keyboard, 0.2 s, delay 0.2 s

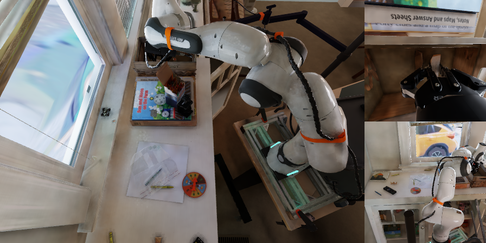R -125 705 690, -19 98 -4, -98 -18 5, 26. Camera 744, 0 89 45, 100 0 0

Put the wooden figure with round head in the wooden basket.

> x26
